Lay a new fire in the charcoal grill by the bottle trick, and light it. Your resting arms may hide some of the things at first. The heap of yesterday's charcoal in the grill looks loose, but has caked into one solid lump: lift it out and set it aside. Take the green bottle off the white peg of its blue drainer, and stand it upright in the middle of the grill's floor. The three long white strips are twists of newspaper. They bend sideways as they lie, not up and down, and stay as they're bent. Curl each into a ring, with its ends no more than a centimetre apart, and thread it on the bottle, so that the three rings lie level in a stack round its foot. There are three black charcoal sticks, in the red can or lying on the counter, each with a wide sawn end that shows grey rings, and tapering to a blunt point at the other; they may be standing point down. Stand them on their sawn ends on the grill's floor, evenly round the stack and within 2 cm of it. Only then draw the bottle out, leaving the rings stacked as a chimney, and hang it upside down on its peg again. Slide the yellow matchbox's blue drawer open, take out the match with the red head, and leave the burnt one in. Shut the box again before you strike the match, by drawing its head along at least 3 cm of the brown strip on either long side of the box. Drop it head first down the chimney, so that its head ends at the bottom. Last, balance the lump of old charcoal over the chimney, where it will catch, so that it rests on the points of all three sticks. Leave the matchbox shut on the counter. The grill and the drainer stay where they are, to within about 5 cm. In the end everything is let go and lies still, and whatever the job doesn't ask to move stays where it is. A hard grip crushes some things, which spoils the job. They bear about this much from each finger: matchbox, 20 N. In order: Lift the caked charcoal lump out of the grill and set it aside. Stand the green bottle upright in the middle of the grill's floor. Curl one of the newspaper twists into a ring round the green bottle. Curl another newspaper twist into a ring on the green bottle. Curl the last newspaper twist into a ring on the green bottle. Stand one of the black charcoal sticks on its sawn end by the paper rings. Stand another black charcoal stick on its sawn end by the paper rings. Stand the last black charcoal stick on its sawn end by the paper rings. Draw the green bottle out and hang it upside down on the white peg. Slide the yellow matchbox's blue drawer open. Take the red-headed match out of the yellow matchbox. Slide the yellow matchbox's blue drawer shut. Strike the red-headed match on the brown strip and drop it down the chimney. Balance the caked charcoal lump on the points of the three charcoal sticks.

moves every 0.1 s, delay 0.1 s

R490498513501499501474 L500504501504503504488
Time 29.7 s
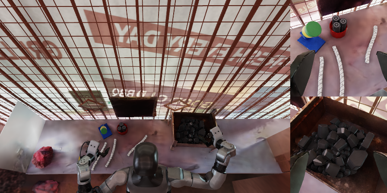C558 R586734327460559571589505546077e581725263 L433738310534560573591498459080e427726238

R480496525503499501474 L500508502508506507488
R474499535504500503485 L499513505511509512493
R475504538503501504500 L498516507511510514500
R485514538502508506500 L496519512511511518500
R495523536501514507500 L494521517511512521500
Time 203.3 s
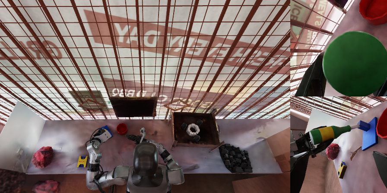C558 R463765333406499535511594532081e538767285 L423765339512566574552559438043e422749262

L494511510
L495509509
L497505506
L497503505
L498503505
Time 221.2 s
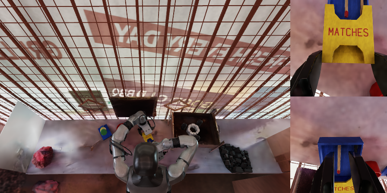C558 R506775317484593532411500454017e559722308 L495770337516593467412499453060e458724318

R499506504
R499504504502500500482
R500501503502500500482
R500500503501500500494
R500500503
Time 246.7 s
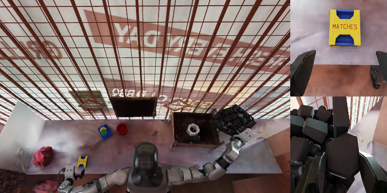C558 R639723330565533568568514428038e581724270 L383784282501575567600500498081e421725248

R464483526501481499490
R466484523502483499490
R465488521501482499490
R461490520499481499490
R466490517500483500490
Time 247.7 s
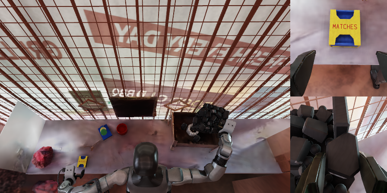C558 R614727340533547582592503461038e581721269 L383784282501575567600500498081e421725248

R469501506497486502490
R472502503497487502490
R475501501497489503490
R475502500497489503490
R479498502499491503490
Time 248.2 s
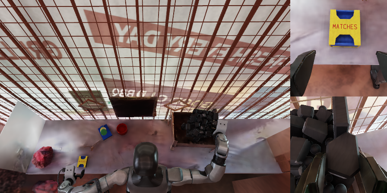C558 R603734339518561577597499478038e581720269 L383784282501575567600500498081e421725248

R483499503501493503490
R488497504503495502490
R490498504503496502490
R492497503503496502490
R493497503504497503490
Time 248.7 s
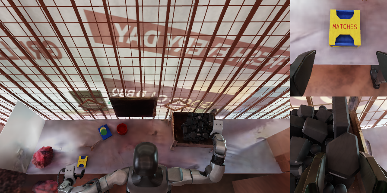C558 R600738338514565575598499483038e581720268 L383784282501575567600500498081e421725248

R493498504504497503490
R493496505505497503490
R495493505505498502490
R496491505506498502490
R496488505506498502490
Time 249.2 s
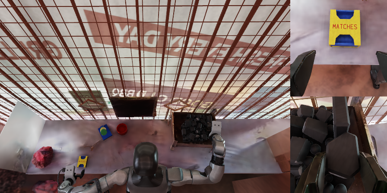C558 R599741338512566574599499484038e581721268 L383784282501575567600500498081e421725248

R497488505506498502490
R497487506506499502490
R498486506506499501490
R498488505505499501490
R498492503504499501490
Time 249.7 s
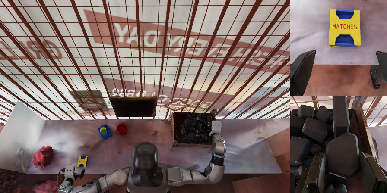C558 R598738339511564576599501485038e581721268 L383784282501575567600500498081e421725248

R498496502
hold
hold
hold
hold
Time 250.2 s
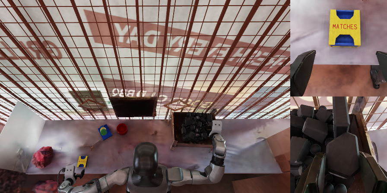C558 R598738339510562577599502485038e581722267 L383784282501575567600500498081e421725248

hold
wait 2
R499508500
R499515500500500499490
R500519500
R501517499
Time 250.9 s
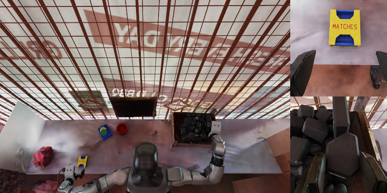C558 R597742339509562578599503486038e581725267 L383784282501575567600500498081e421725248

R502513500
R503511499
R503506500
R503504499
R503501499
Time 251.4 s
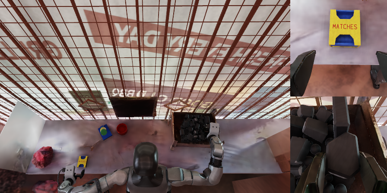C558 R597746339509562578599503486038e581727266 L383784282501575567600500498081e421725248

R503500499
R503500499499501498514
R502500499499500498512
R502501499499500498511
R502504497
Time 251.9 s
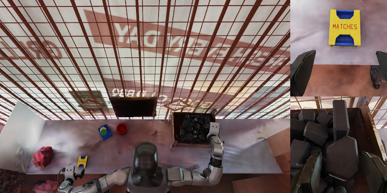C558 R597745339510561579599501486049e581727266 L383784282501575567600500498081e421725248

R501504497
R501504498
R500503499
R500494496
R499486492
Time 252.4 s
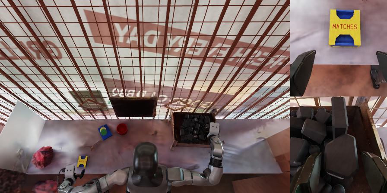C558 R598745338511562577599500486049e581726265 L383784282501575567600500498081e421725248

R497474486
R495468483
R493462478
R492461474
R492456470
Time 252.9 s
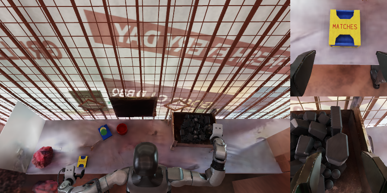C558 R596732331510563577599500487049e581721263 L383784282501575567600500498081e421725248

R494453467e493467481
R495466479
R494476493506499503500
R493484503508498503500
R498497500502500502500
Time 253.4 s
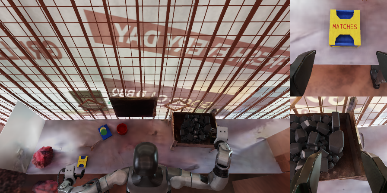C558 R595720322512562578599499486049e579713259 L383784282501575567600500498081e421725248

hold
hold
hold
hold
hold
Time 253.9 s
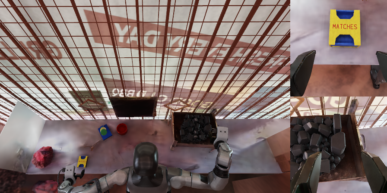C558 R595720323511562578599500486049e579713259 L383784282501575567600500498081e421725248

hold
hold
hold
hold
hold
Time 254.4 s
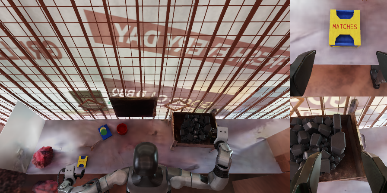C558 R595720322511562578599500486049e579713259 L383784282501575567600500498081e421725248

hold
hold
hold
hold
hold
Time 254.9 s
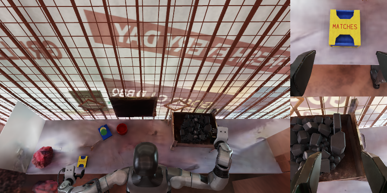C558 R595720322511562578599500486049e579713259 L383784282501575567600500498081e421725248

hold
hold
hold
hold
hold
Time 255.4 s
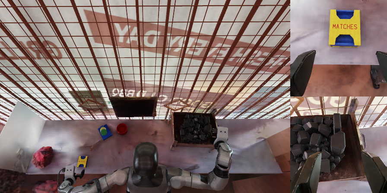C558 R595720322511562578599500486049e579713259 L383784282501575567600500498081e421725248

done
